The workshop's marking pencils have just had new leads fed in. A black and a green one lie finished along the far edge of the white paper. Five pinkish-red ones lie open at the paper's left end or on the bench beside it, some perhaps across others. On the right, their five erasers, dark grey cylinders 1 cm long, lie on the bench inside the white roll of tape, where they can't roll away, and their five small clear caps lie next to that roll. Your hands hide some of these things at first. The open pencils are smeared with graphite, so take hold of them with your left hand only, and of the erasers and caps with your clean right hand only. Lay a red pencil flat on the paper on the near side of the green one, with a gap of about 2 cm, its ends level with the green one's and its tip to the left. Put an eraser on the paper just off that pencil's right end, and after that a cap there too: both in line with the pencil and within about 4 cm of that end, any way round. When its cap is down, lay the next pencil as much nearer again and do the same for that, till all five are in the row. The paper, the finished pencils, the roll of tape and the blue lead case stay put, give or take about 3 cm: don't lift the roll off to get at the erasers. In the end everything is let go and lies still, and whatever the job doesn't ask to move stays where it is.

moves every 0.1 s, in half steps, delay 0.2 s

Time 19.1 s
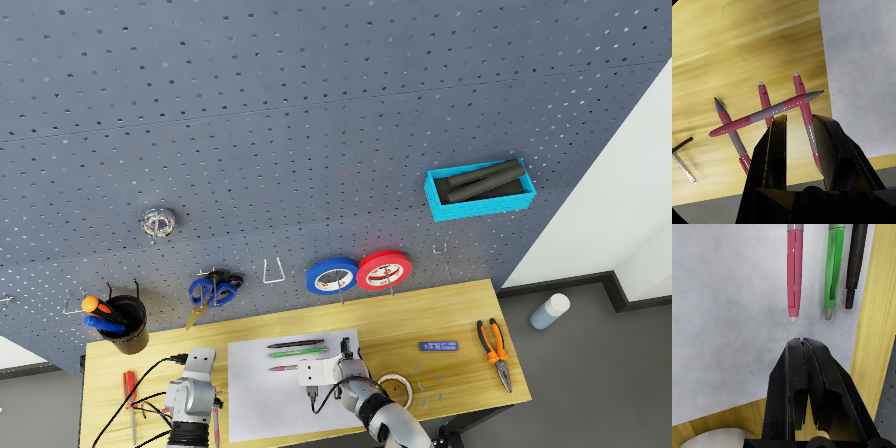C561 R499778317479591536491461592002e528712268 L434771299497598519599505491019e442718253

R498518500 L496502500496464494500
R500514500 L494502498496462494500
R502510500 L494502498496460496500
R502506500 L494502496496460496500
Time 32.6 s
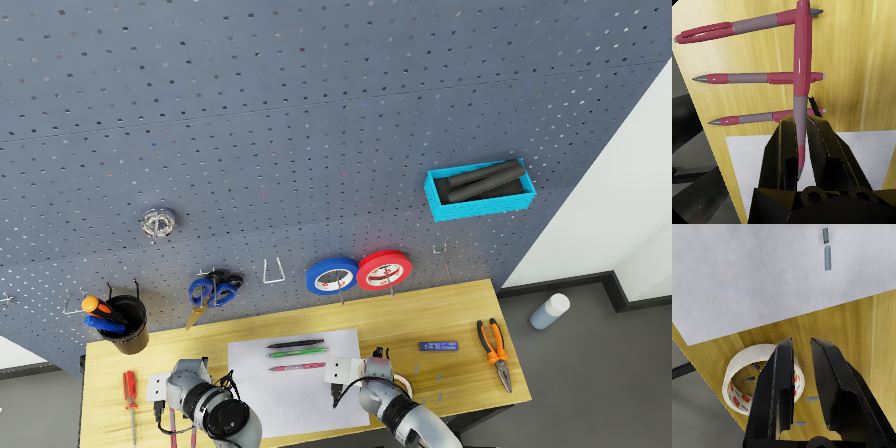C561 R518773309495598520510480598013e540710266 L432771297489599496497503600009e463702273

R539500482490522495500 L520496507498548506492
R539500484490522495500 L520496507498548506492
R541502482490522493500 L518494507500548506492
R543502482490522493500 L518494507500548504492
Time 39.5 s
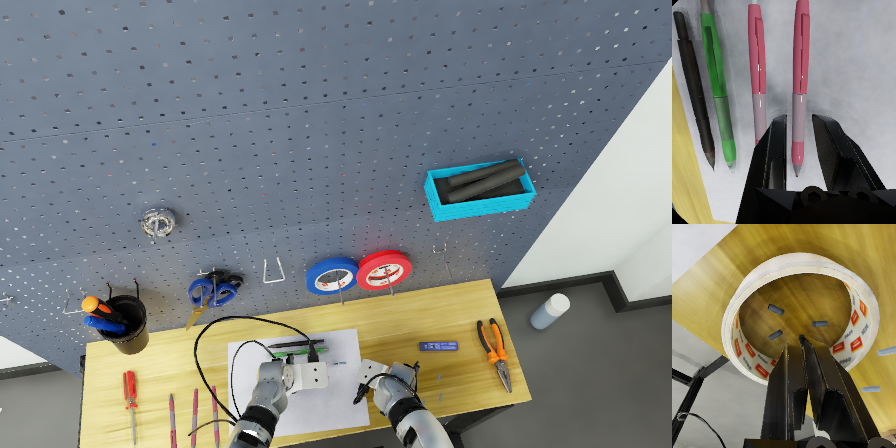C561 R536783300511599504543492590003e538713265 L479782308516597518511516402019e462716261

R496480498 L498482498
R496464500 L490468495498492502500
R500456500 L484458495498482502500
R494456500500496500500 L474460493494470500500
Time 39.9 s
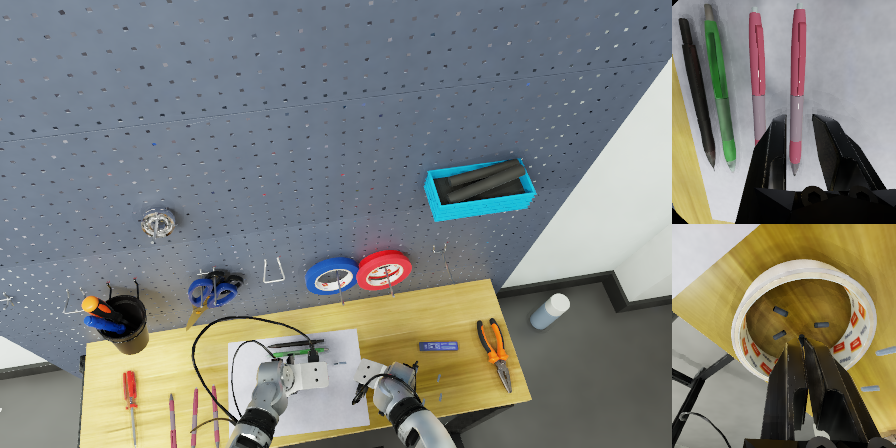C561 R534781300509600503543493590003e539712264 L479780308517597517513515402019e462717260

R490462501502492500500 L466466490494462500500
R482476509504486500500 L459480486492458500500
R473486515506484500500 L455490484492456500500
R469492518508484498500 L453496484492456500500
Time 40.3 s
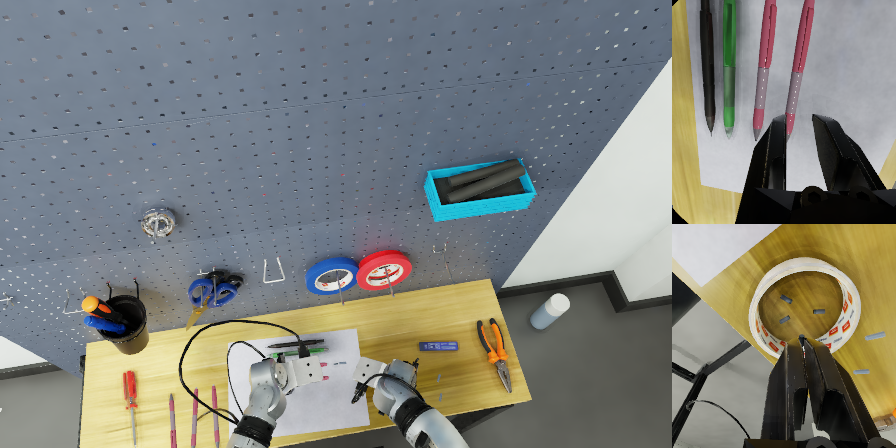C561 R533775299508600503540494591003e543710264 L475775306515598516529511405019e460720256

R465494518508482500500 L453498484490454499500
R467494518508482500500 L453498484492454500500
R467496520510482501500 L453500482492454500500
R465496520510482501500 L451500479492456502500
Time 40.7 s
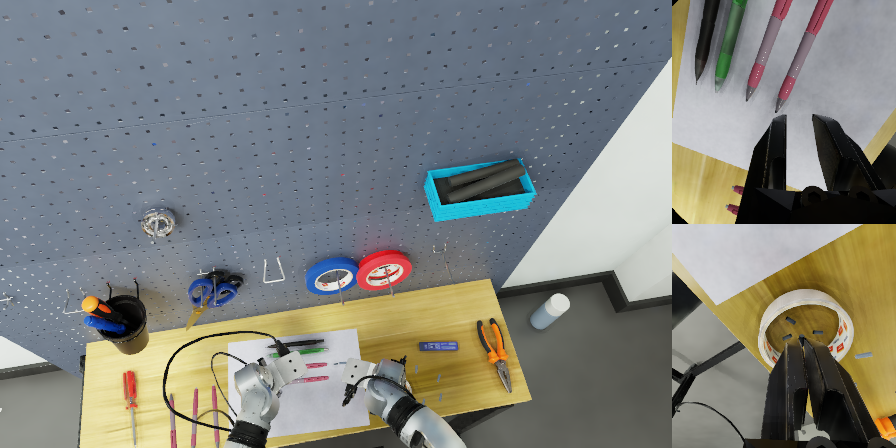C561 R527774301507600505532493595003e541710265 L468774303512598514553506416019e459722254

R465498520510484499500 L451500479492456502500
R469498522510484499500 L451502479492456502500
R469500520508484498500 L453502480492454502500
R471500521508484498500 L451502479492454504500
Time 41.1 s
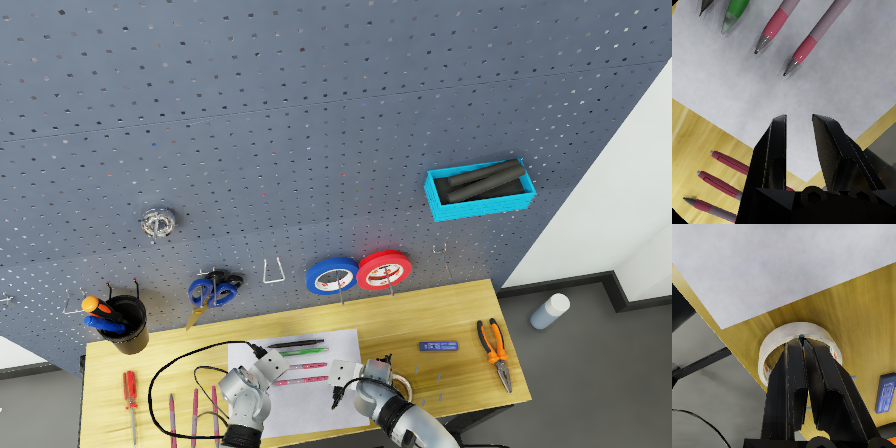C561 R520775303504599510522490597003e538711266 L461774299509599512574501432019e458722252

R469500520510484499500 L451504477492454504500e482500497
R469500520510482499500 L451506477492456504500e482500497
R467500520510482499500 L455506476494456502500
R467502522510482497500 L461508476494456500500
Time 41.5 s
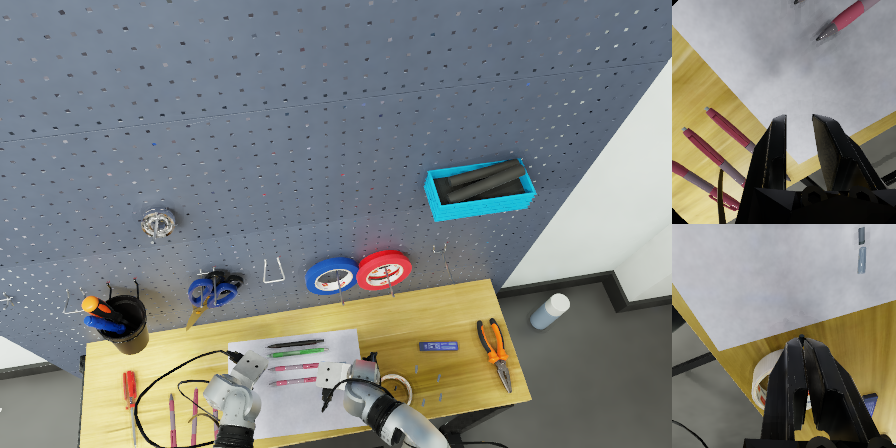C561 R513776305502599514511486598003e533711267 L451774296504599509591500458019e456722252

R467502522510484497500 L455508476494454502500
R471504521510484497500 L457508478494456502500
R477502519508486498500 L461506480494462504500
R481502517508488498500 L469504484496470504500
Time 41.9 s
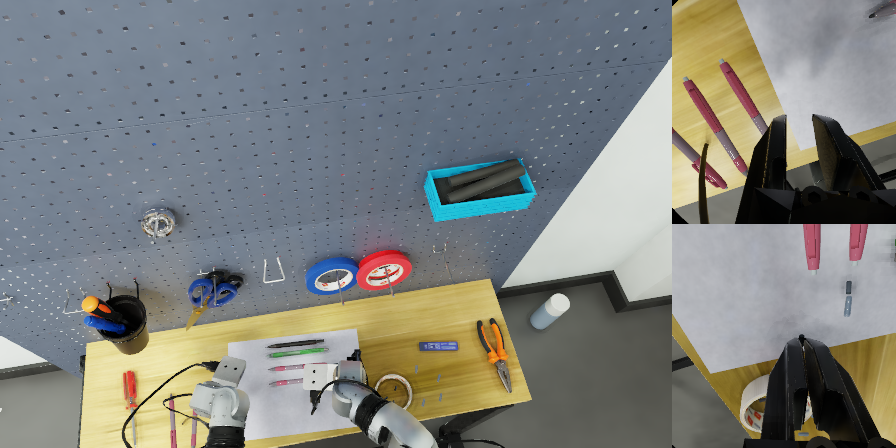C561 R507777307501599517503483598003e529711268 L446775292503600507598498480019e455722252

R483500515508490498500 L473504487496474502500
R485500513508490496500 L477504489496476502500
R487498515506492496500 L481504489496478502500
R489498515506492496500 L479504489496480504500e514498507
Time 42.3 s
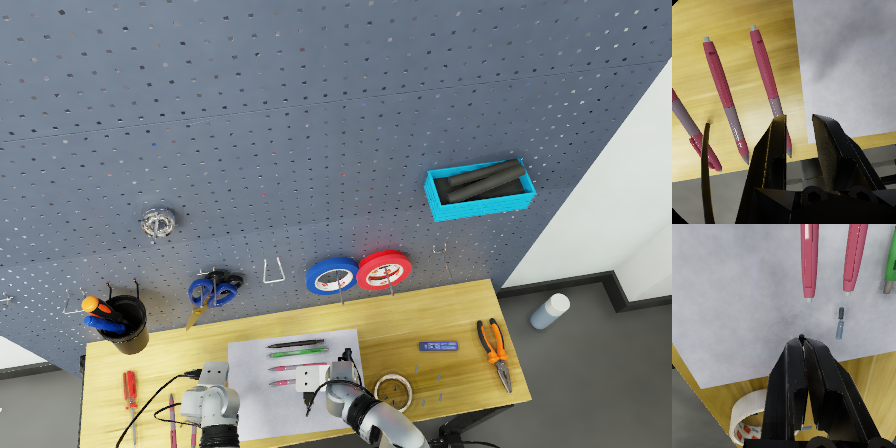C561 R503778308499598520496480598003e526711268 L441776290501600506600499498019e455722253

R493496514506494498500 L484504491498486502500e516498505
R493498512506492498500 L480504491496484506500
R491496512508490498500 L477502489496480506500
R495496512506492496500 L484502491496486506500
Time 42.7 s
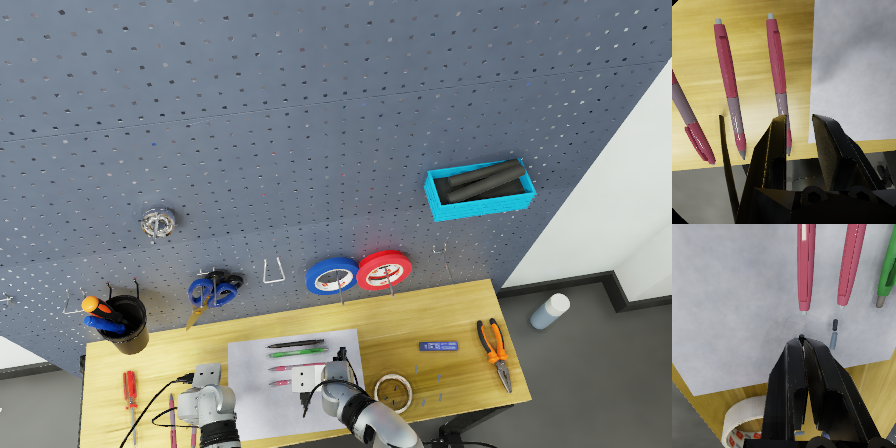C561 R501778309498598521492479597003e523711269 L439776289501600505599498511019e457721254

R495494510506494498500 L490500493498492504500
R502496508 L494500496
R500494508 L496500498
R502496506 L496500500
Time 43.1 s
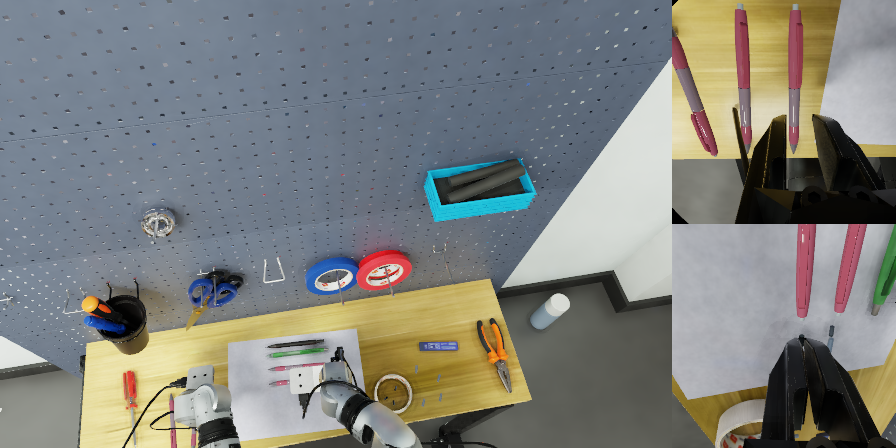C561 R500779309498597523490477597003e523711268 L438776288500600503598500518019e457721255

R502498504 L496500498
R502498504 L496500498
R502498504
hold
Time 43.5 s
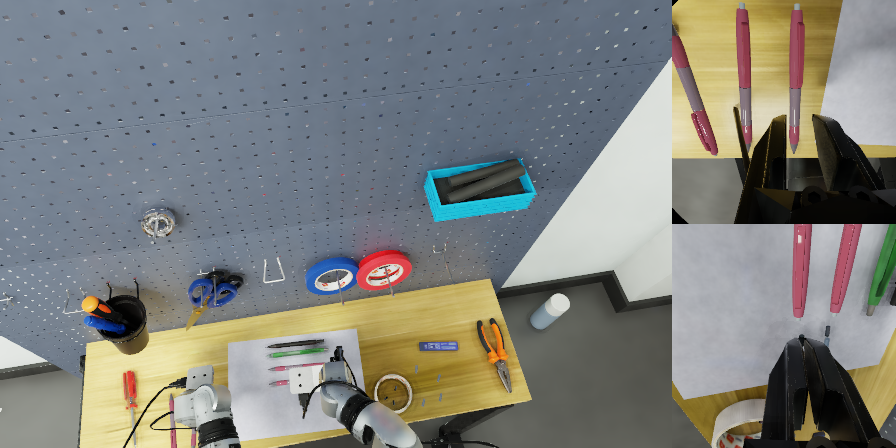C561 R500778310498597524489476596003e523711269 L438776288499600504598500518019e457721255

hold
hold
hold
hold
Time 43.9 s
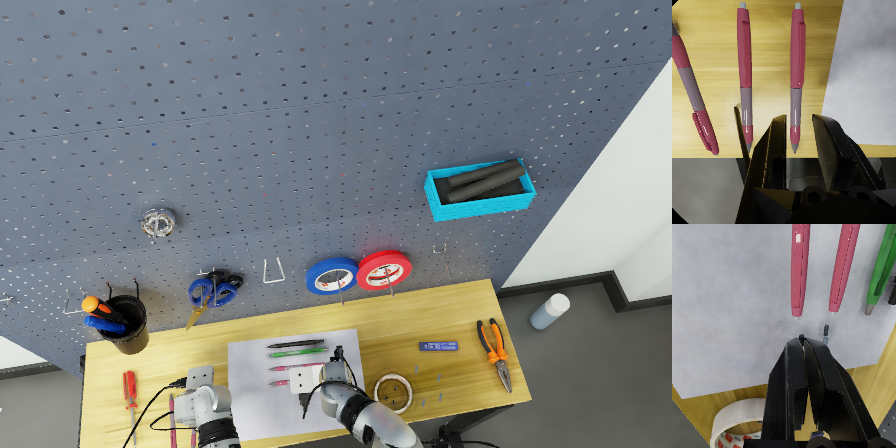C561 R500778310498597524488476596003e523711268 L437776288499600503598501518019e457721255

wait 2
R500508500
R498514498500502500500
R502520498
R500520496
R498514496
R500510498
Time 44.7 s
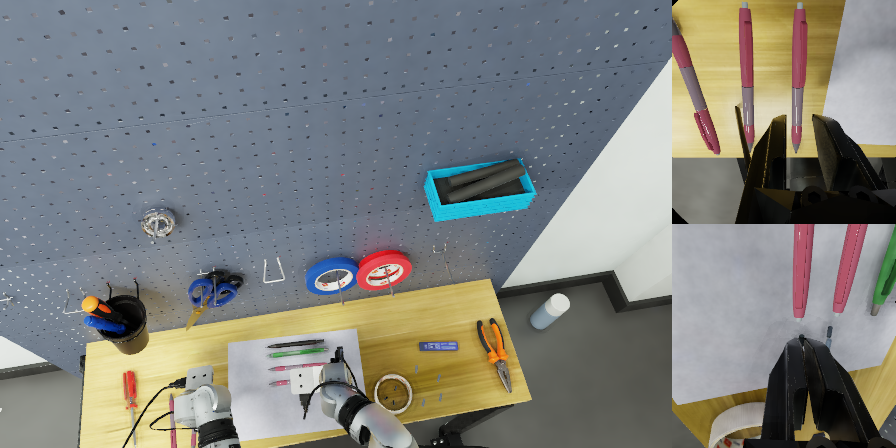C561 R501780310499597525488475596003e521712268 L437776287498600503598501518019e457721255

R498506498
R498502498
R494500498498502502507
R490500495498502502507
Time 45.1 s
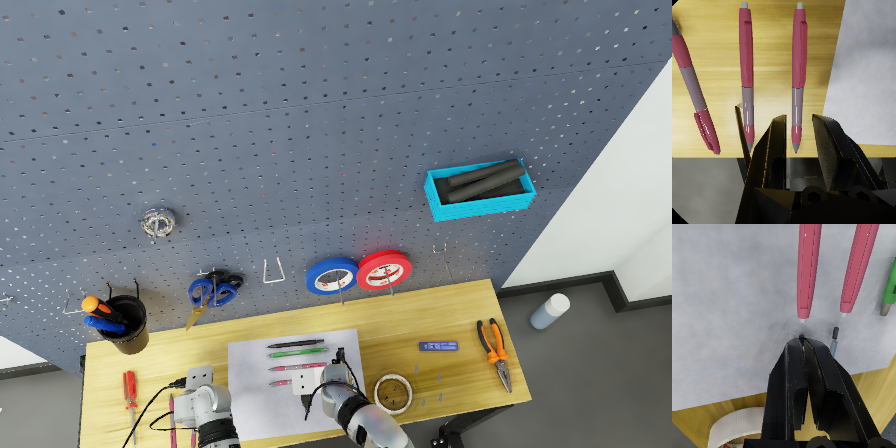C561 R502782310500597525488475596003e520712268 L437776287498600503598501518019e457721255

hold
R496502496
hold
hold
